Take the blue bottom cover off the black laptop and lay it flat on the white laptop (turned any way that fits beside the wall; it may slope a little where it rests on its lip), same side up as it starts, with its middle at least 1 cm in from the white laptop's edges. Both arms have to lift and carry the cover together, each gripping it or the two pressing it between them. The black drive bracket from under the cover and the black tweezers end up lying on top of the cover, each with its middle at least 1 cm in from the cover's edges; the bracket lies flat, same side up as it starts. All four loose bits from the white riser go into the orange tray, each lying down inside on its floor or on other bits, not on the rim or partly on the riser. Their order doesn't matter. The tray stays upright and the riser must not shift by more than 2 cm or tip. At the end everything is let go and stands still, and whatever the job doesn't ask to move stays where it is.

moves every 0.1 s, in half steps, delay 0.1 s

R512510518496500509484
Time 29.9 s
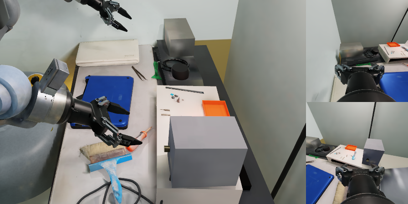C540 R487626375578557526533498406104e340571364 L477625509581558492491500400104e325574514

R526522533494500520484
R541516550492498523471
R542518549492498523480
R541518550492498523471
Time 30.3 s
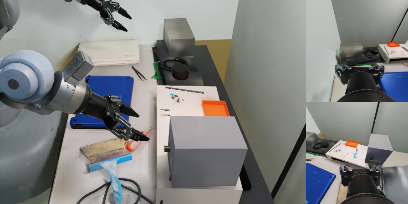C540 R492630382569569523532500405079e351572360 L477625509581558492491500400104e325574514

R532532542487498527480e675372296
R527540543484498532470e697380354
R528544537483498534480e705394411
R536536533482498531470e693412463
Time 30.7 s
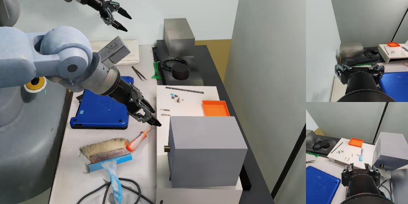C540 R499635393555581521532502405045e380556333 L477625509581558492491500400104e325574514

R543526533484498525480
R531512518491498513487
R528510516493498510492
R520516520495500516494e591454521
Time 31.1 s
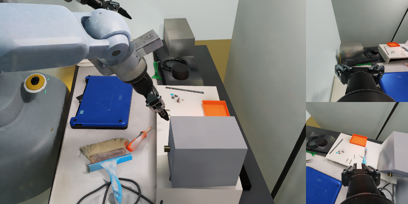C540 R505640399542590515533500406020e409544331 L477625509581558492491500400104e325574514

R529510526493498515500e597452527
R526502507493498507500
R517504506496500507500
R511508509496502509500
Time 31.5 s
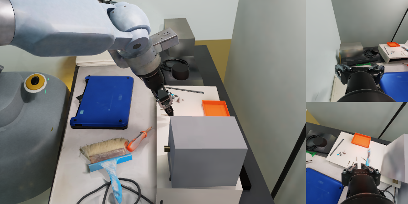C540 R508642404534593512534500406016e423537335 L477625509581558492491500400104e325574514

R514504511496500507500e548470522
R513502509497498505500
R511504505497500505500
R508506510497500508500e536476521
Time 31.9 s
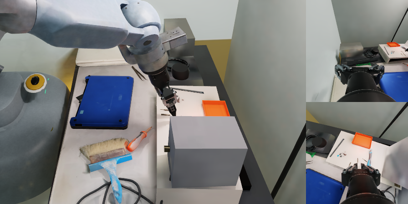C540 R510643406529595510533500406016e431533339 L477625509581558492491500400104e325574514

R511504509496500507500e541472524
R512500503
R507500500
Re504490500
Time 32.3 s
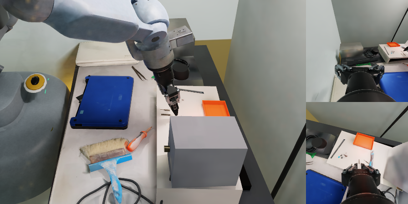C540 R511644408525596509533500406016e436530342 L477625509581558492491500400104e325574514

Re504490500
hold
hold
hold
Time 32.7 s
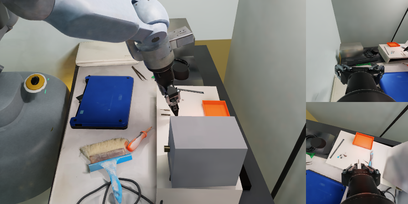C540 R512644407525596508533499406016e437529342 L477625509581558492491500400104e325574514

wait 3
R504504500
R508508503
R506508502
R507508500e523472512
R507512500e528466516
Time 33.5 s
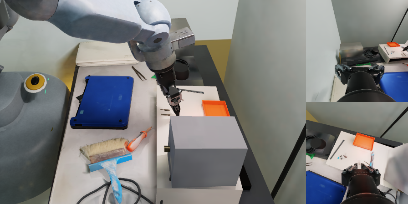C540 R513645408525596509533500406016e438529344 L477625509581558492491500400104e325574514

R509506497
R505508496
R503512499e516484513
R500512500e520476513
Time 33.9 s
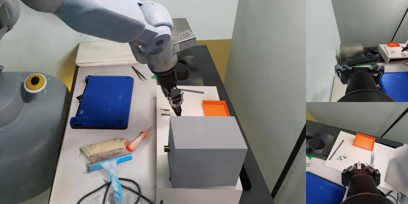C540 R514647409525596509533500406016e442525346 L477625509581558492491500400104e325574514

R502506497
R502504497
R499506497
R498508496e514480511
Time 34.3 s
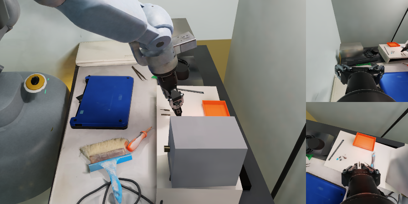C540 R514648409525596509533500406015e444522348 L477625509581558492491500400104e325574514

R498512496e517476514
R500500500500500500500
R500500500
hold
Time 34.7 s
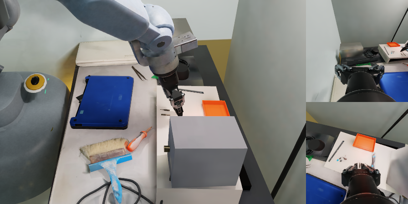C540 R515648409526596510533500406015e446519350 L477625509581558492491500400104e325574514

hold
R498504499500500500485
R498506499500500500485
R498506499500498500492
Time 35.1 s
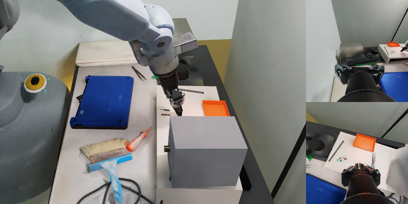C540 R515648409526596510533501405006e446519350 L477625509581558492491500400104e325574514

R498504499
R497496498
R497486498
R497470498e508464498
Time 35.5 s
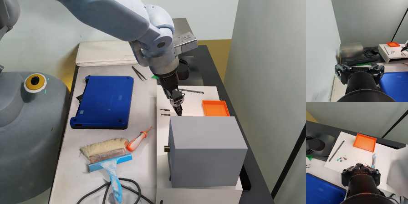C540 R515648410526596510534501406003e447519350 L477625509581558492491500400104e325574514

R500458496e508454495
R504470498
R501488498
R496500495
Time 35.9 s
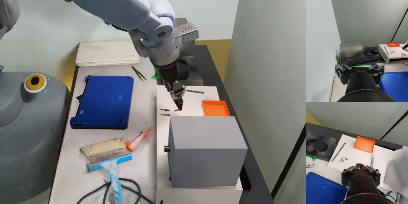C540 R515642410526596510534501406003e448513349 L477625509581558492491500400104e325574514

R498500496
R500500496
hold
R519498503
R541496510
R559496519500510500498
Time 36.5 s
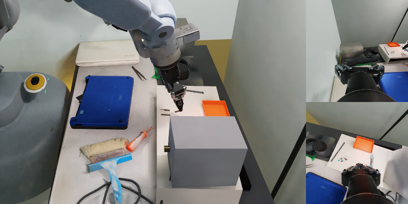C540 R517642410525596509534500406003e448513351 L477625509581558492491500400104e325574514

R565496518500520500498e530504553
R566498516499526497498e530506557
R569498511498526496498
R566502512498528499498
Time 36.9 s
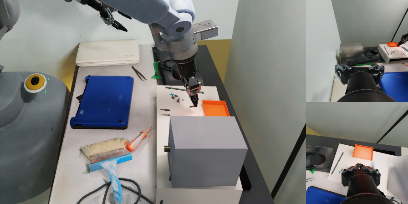C540 R528642413526596506520501402003e454515360 L477625509581558492491500400104e325574514

R562504514500530500498
R546522510501518498498
R528534504
R513534499
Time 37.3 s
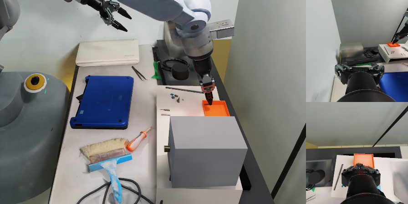C540 R539644416527596502505501400003e457519370 L477625509581558492491500400104e325574514

R507518500e508500524
R504508500e508492517
R506500499498498499514
R503498502498500499511
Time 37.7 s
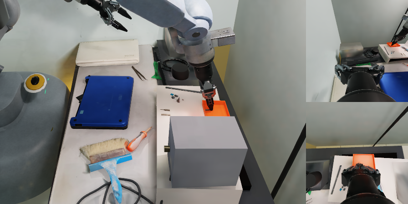C540 R540648416527596502505501400004e458521374 L477625509581558492491500400104e325574514

R501498506500500500508
R501500506
R501500506
hold
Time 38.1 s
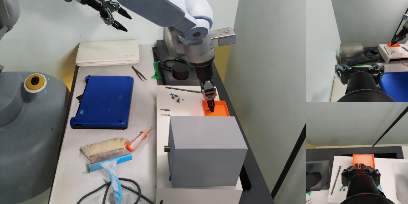C540 R540648416527596502505500400013e458521374 L477625509581558492491500400104e325574514

hold
R497474501
R494448498
R498458499
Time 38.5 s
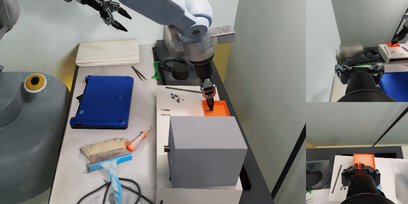C540 R539645416527596501505500400013e458520374 L477625509581558492491500400104e325574514

R499484502
R494502501
hold
hold
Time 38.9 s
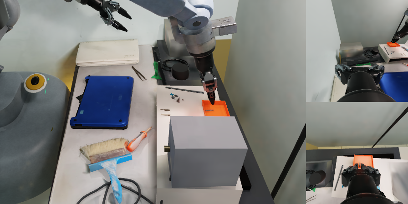C540 R539641416528596502505501400013e458516371 L477625509581558492491500400104e325574514

hold
R475502498499504502500
R452502497500508504500
R440500504501510506500
R441498507502512504500
R438498508502510504500
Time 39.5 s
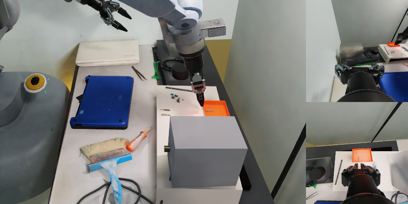C540 R530642415525597499498500400013e456515366 L477625509581558492491500400104e325574514

R435500505501510506500
R436500506501510506500
R439500506502510504500e480516465
R462500504502506501500e482518472
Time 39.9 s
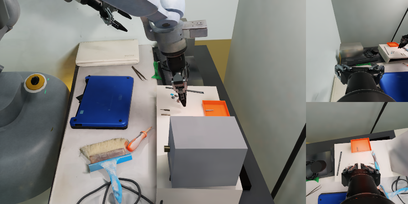C540 R518642415521598498490500400013e454515361 L477625509581558492491500400104e325574514

R466504504501506503500
R466504504501506503500
R466506502501506503500
R474506500e485520483
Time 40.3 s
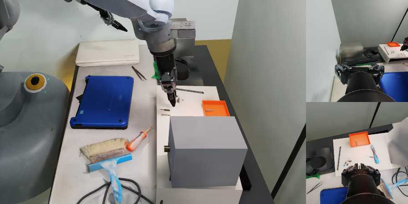C540 R511643416519598497486500401013e451517357 L477625509581558492491500400104e325574514

R480504501502504501500e484524485
R482506502
R486504500502504501500
R487504501
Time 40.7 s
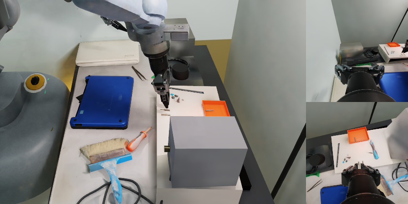C540 R506644416518598498483501401013e449520354 L477625509581558492491500400104e325574514

R487504499499504502500
R486504500e490518493
R487504501e488520490
R492504502
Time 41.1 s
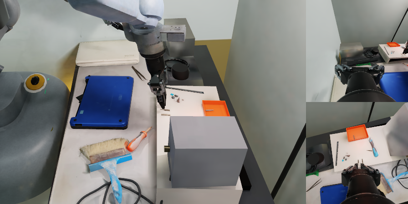C540 R504645416517598497482500402013e448522353 L477625509581558492491500400104e325574514

hold
R504498498
R504498498
R503498499
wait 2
R516506498500492500500
R527514499500484500500
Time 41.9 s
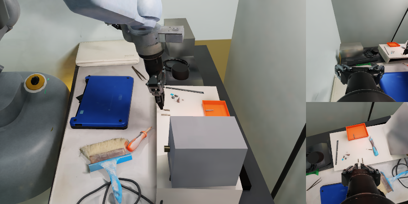C540 R503645416517598497483500401013e447523353 L477625509581558492491500400104e325574514

R523518498500490500500
R508518498
R500516500
R496514502
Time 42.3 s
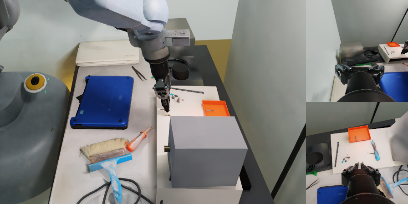C540 R507648415518598498488500401013e448524355 L477625509581558492491500400104e325574514

R496508502500498500487
R494508501500498500487
R493508500501500503493
R493506500
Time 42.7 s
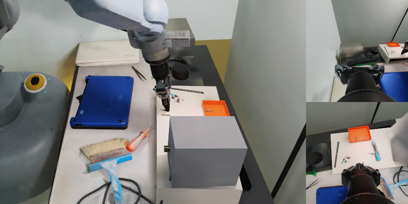C540 R507648415518598498488500401003e448524355 L477625509581558492491500400104e325574514

R494498501
R494488501
R494474501
R497462501
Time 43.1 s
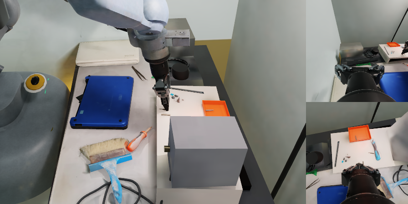C540 R506647415517599498488500401003e448524355 L477625509581558492491500400104e325574514

R501472503e493496486
R500490504e493506493
R494502501
R496502500
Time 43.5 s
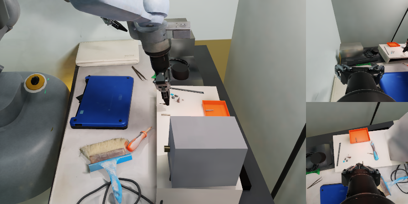C540 R507643416517599498488501401003e447523353 L477625509581558492491500400104e325574514

hold
hold
R523498498
R547496494
R567494496500500496498
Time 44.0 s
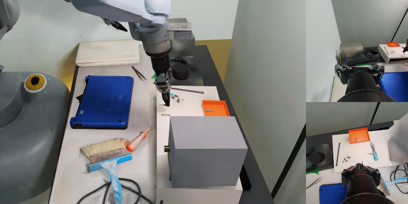C540 R508643415516599498489500401003e448523354 L477625509581558492491500400104e325574514

R570496495499498494498
R568498494499496494498
R571498493500496496498
R570500491500498496498
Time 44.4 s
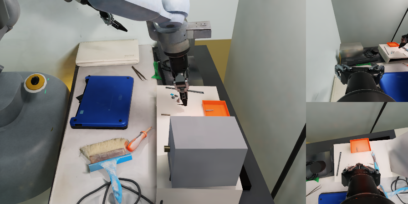C540 R521642414519598499491500400003e451523359 L477625509581558492491500400104e325574514

R572500492499498494498
R569500492499498494498
R569500490499498494498
R544500491
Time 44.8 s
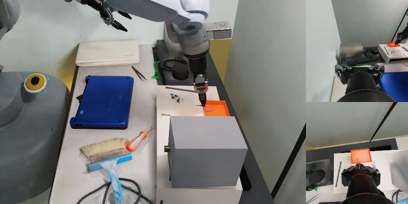C540 R535642413522597499494501400003e454524366 L477625509581558492491500400104e325574514

R526518493
R517534499
R513536499500498500498e510508533
R508520495e509494520
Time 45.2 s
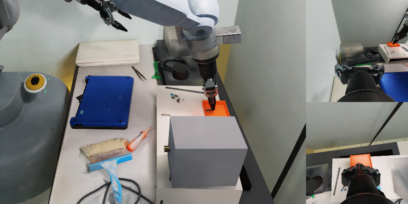C540 R540646413523597500494501400003e456526372 L477625509581558492491500400104e325574514

R507506493
R504500500499500497514
R501500506501500498511
R498500503500500500508
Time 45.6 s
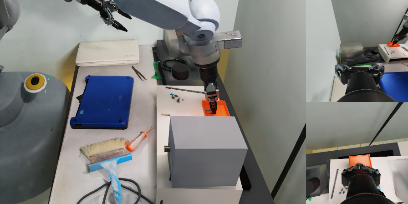C540 R541648412524597499495500400008e456526374 L477625509581558492491500400104e325574514

hold
hold
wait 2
R497474501
R494448501
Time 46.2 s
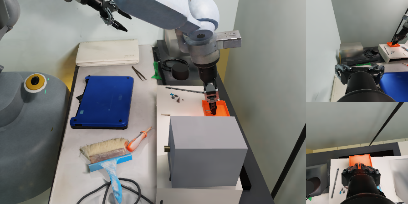C540 R541647412524597499495500400013e456525374 L477625509581558492491500400104e325574514

R500458504
R501484510
R497502505
hold
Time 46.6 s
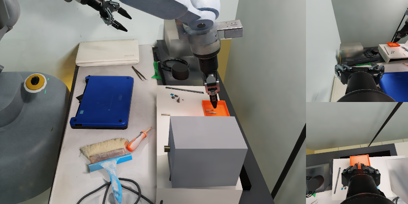C540 R541641412524597499494500400013e456521370 L477625509581558492491500400104e325574514

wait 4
R476500501
R451500499501500503500
R435500498
R433498500501498503500
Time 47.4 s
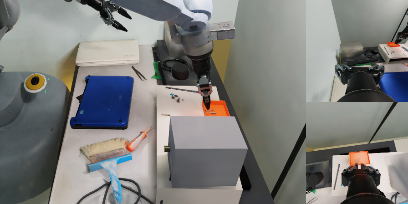C540 R534642411523597499494500400013e455521366 L477625509581558492491500400104e325574514

R430500502501498506500
R431500500
R432500499501498503500
R430502498500498504500
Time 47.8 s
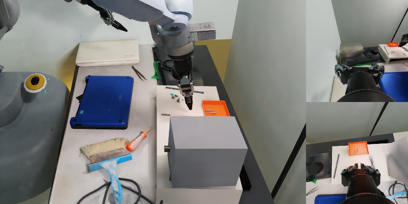C540 R521642411521598499494500400013e451519358 L477625509581558492491500400104e325574514

R457502501
R464504501
R464504496
R458508494501500503500
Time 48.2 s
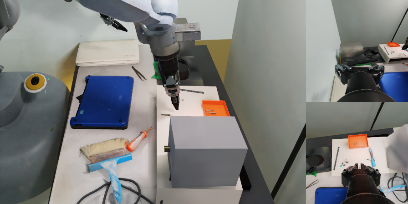C540 R512642411520598499495500400013e449518353 L477625509581558492491500400104e325574514

R471506498
R479506496
R479506496
R480506494
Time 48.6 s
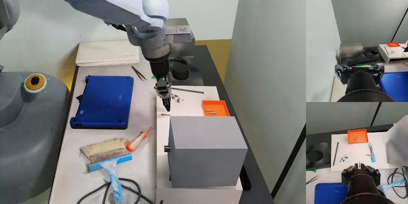C540 R507643411519598500495501400013e447518351 L477625509581558492491500400104e325574514

R484506495499498502500
R484506495
R484506495
R484506495
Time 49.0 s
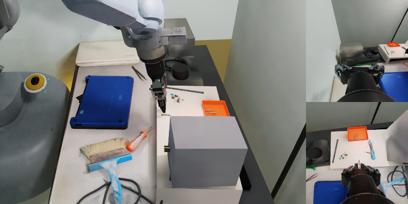C540 R504644411518598500495501400013e447519350 L477625509581558492491500400104e325574514

R491504496
R496502495
R499500494
R499500494
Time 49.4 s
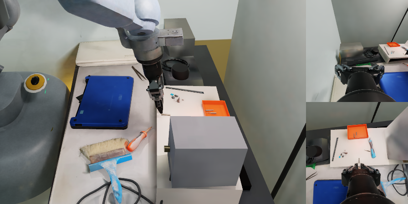C540 R502645411518598500495501400013e446519349 L477625509581558492491500400104e325574514

R500500496
R500500496
R500500496
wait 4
R514508500
R529514500500502500500
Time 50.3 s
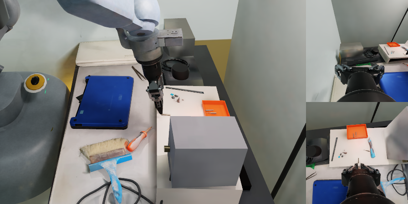C540 R502645410518598499495500400013e446519349 L477625509581558492491500400104e325574514

R522518502
R508518503
R500514504
R500510504
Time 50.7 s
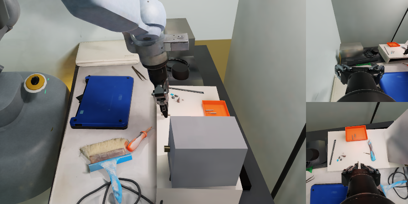C540 R506648410518598499494500400013e447520351 L477625509581558492491500400104e325574514

R500508504502500501487
R498508503501500503487
R494508506501498503493
R494506506
